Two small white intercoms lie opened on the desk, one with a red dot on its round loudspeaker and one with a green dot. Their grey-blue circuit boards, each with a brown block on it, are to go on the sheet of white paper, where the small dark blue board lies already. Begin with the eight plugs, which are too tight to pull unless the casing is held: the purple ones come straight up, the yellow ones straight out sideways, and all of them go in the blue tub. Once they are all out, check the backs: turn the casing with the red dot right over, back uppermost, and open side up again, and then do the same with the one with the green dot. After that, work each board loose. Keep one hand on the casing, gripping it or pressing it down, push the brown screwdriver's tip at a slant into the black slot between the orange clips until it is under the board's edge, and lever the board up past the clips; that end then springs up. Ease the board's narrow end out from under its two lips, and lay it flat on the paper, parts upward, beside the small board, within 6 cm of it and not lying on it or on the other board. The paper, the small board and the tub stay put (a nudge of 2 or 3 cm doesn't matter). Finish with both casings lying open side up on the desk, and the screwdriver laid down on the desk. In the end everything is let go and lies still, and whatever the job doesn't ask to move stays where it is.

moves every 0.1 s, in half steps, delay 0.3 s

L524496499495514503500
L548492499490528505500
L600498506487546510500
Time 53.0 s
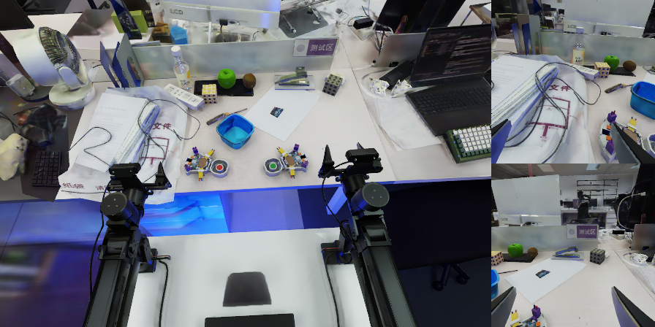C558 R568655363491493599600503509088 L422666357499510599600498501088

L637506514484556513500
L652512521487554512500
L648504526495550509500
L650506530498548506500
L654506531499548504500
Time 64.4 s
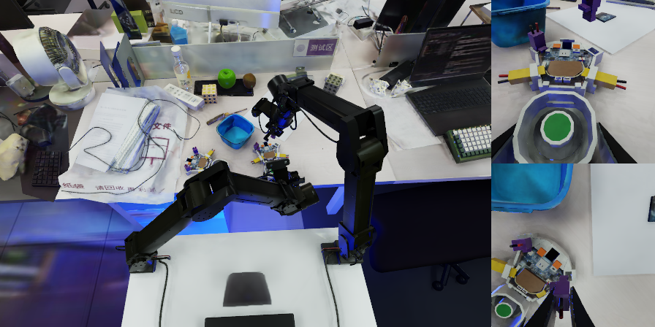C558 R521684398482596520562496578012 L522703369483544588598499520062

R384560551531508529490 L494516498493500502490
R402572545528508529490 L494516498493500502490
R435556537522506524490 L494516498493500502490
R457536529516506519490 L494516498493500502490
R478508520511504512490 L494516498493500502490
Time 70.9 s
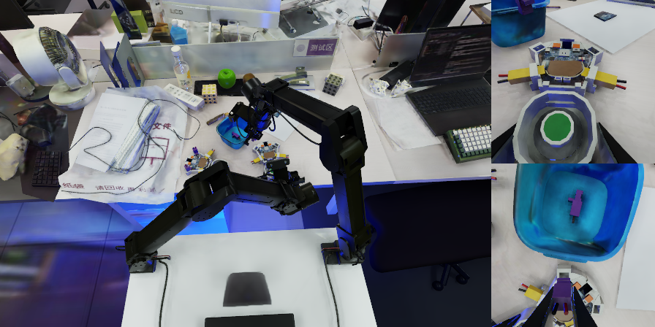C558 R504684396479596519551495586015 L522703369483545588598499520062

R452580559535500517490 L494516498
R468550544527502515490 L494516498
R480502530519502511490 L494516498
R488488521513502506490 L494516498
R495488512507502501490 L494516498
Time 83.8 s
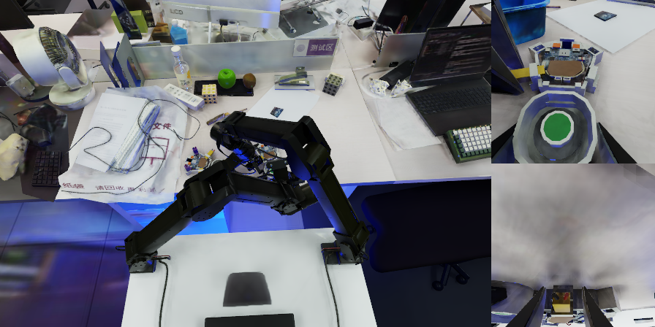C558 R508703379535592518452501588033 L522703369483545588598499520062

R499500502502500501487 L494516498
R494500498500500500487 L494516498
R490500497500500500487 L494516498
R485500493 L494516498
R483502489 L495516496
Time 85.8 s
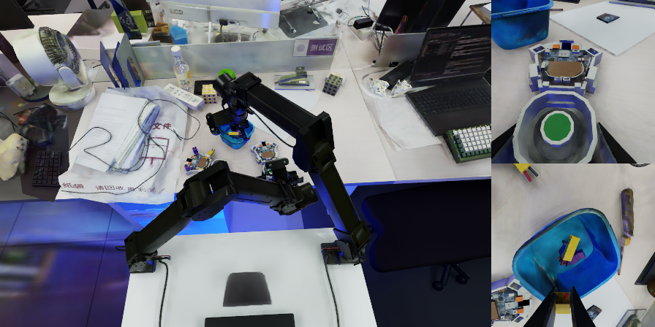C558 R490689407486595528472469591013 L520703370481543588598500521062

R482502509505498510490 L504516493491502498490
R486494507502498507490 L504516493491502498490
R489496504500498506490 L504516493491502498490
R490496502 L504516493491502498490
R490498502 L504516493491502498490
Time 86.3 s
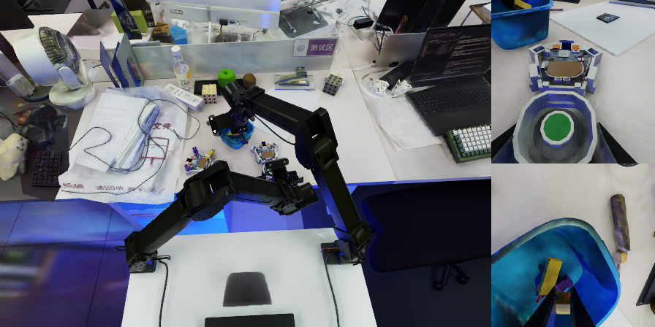C558 R488695411477592533474462589013 L520703370481543588598500521062

R492498504 L504516493491502498490
R495498503 L504516493491502498490
L502516494491502498490
L504516493491502498490
L504516493491502498490
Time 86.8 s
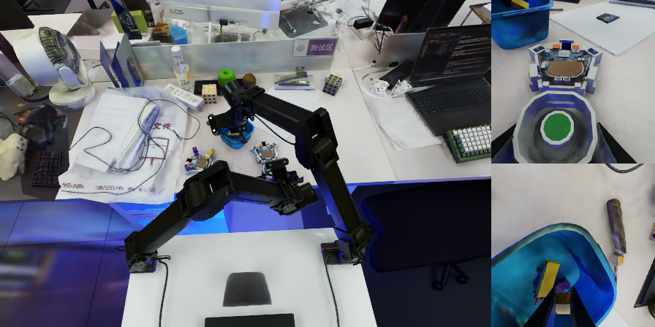C558 R486694411475591533475461589013 L520703370481543588598500521062

R500502500500500500540 L502506494491502498527
R500500500500500500540 L504496493491502498527
R511478496500504506540 L494472485494502500523
R523454491499506510540 L484442481502500501505
R569432477501514524532 L452412464
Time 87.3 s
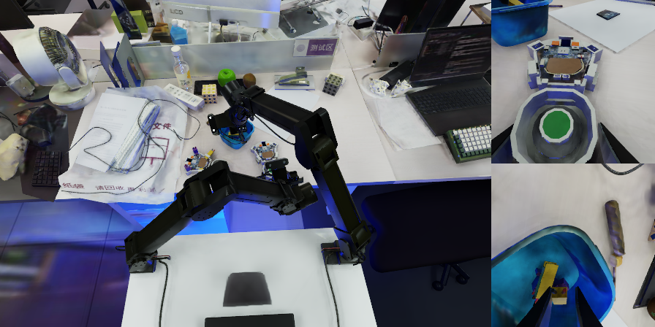C558 R486694412475591533475461588041 L520705369482548586598500520083

R608422465500520537518 L421394451506500502500
R631438453498526546505 L395392448487504515500
R631456443494526550500 L384400452468508528500
R579480410488524563500 L370412461451520537500
R529492385482524577500 L363420470441530539500
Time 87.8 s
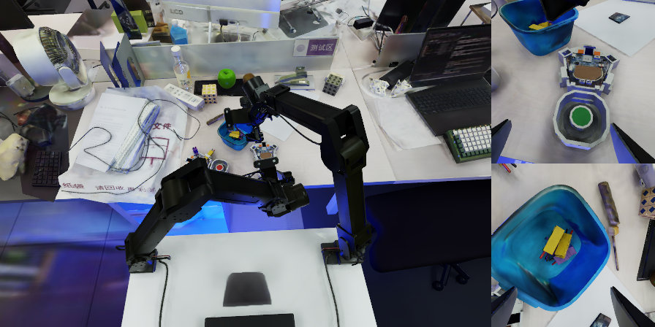C558 R502684405464587534489460591086 L509692361482552584598503519087

R442504388479518571500 L365428499435552534500
R387508410481514560500 L370436518430568527500
R352514430483510548500 L395454563443586512500
R352520443482510543500 L418468593455598501500
R365530459482512537500 L453480617477584493500
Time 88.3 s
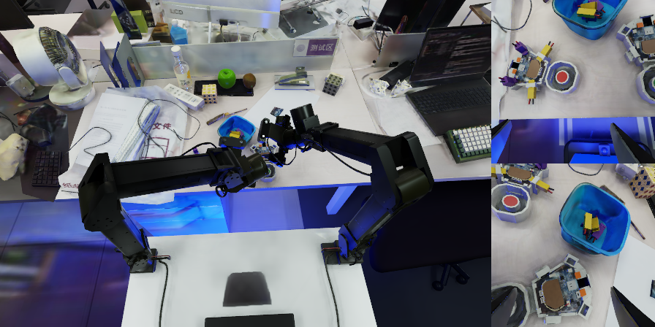C558 R511683382434567534523475594087 L479674355484581556596525491087

R375534468483510533500 L476488621494564492500
R411530485488508524500 L486494591503538497500
R442524498494508516500 L487490565506518500500
R475508508499508510500 L493486533506508502500
R490500505502504504500 L497488516505504504500
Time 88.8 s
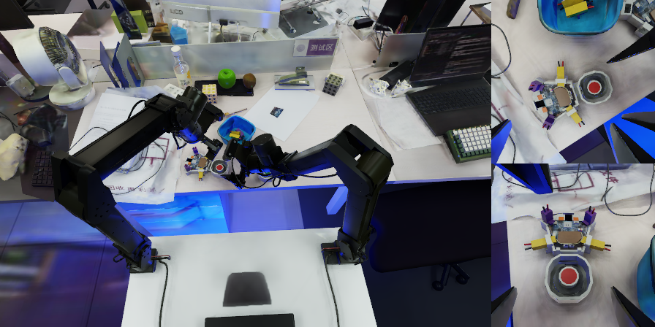C558 R479692368418551527530497595087 L463670378511595530578511439087

R497494503 L498488506505502504500
R500496503 L499490504505502504500
L497490503505502504500
L497490503505502504500
L497490503
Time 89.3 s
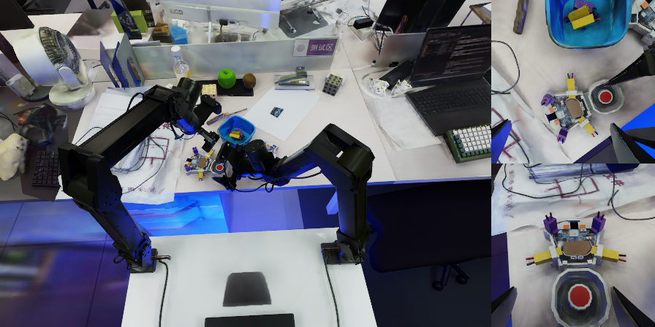C558 R474695368416547528532500595087 L462670384513595530575510435087

L497492503
L499496502
hold
hold
hold
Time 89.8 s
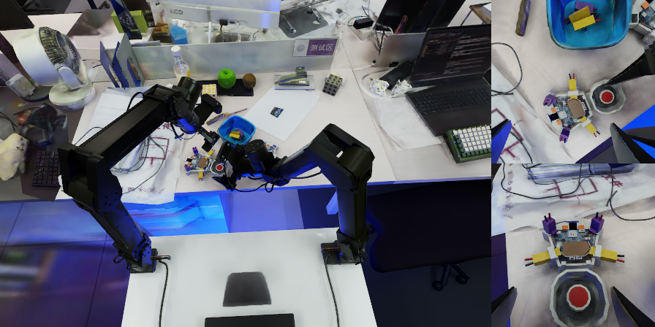C558 R474694368416547529533500594087 L462669384512594531574512434087

hold
R506510508498498499500
R511520515497496500500
R509534518497492500500
R501540514498488499500
R491536508500490500500
R485532506502494501500
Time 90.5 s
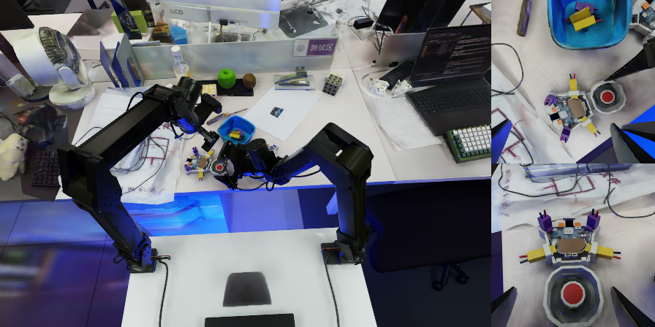C558 R475696370416547528533501595087 L462669384512594531574512434087

R489520501
R493508499
hold
hold
R500506497
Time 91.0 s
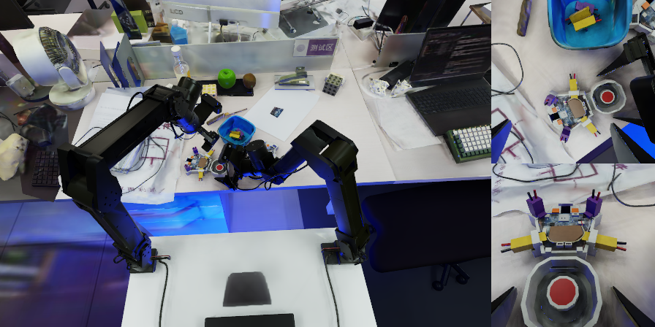C558 R474703372416547525529501596087 L462669384512594531574512434087

R500504497
R500504497
hold
hold
hold
hold
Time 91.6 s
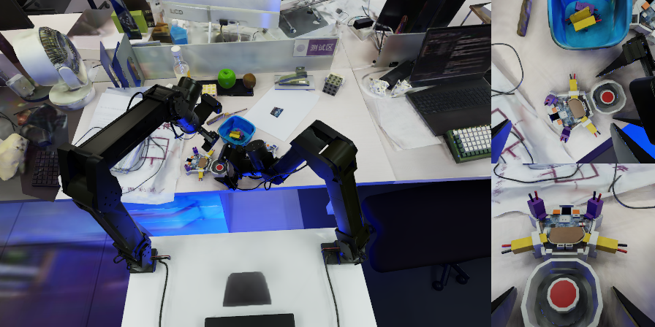C558 R474703372415547525529501596087 L462669384512594531574512434087

R500500500500500500460 L489498504496510502460
R500500500500500500460 L479498506490520505460
R500500500500500500460 L460540513481536504461
R500500500500500500460 L447586516474546506480
R500504500500500500460 L452606514475546502492
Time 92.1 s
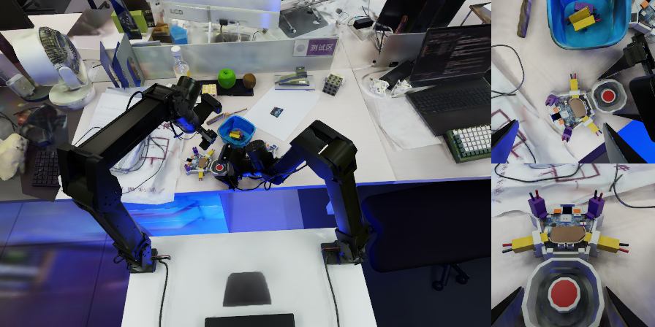C558 R474703372415547525528501596062 L460668385512595530571513430054

R500510500500500500460 L466600513481542497500
R500514500 L487574510490530494500
R502518501 L496552507494518495500
R503518500 L503526503497510495500
R506518500497502495490 L503512500498504496500
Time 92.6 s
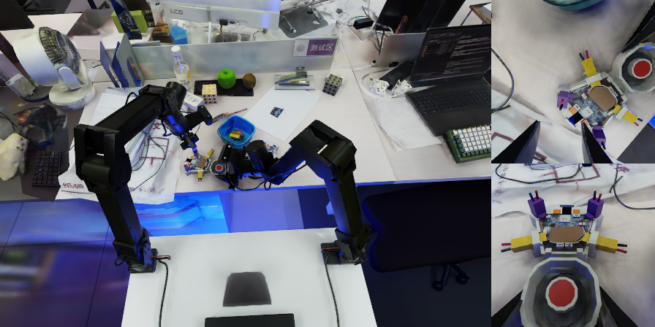C558 R473703372414545524527501596062 L449688389516598510548501412035

R508518499497504495490 L504504498
R508518499497504495490 L503502497
R508518499498504493490 L503502497
R508518499498504493490 L503502497
R507518498497504495490 L503502497
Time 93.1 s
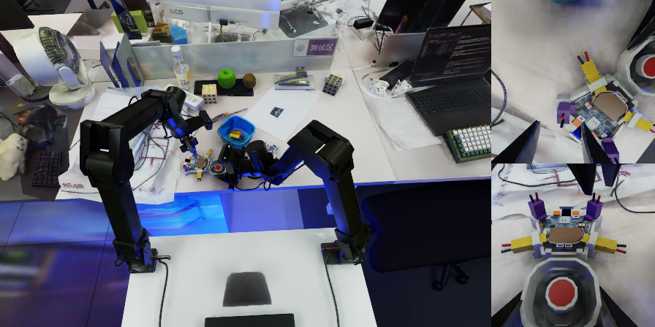C558 R473703373413544524527501596062 L450691390518598509544500410035

R507516498497502495490 L501502496
R507516498498502493490
R507516498498502493490
R507516498498502493490 L496516499
R507516498498502493490 L493532499499498502500
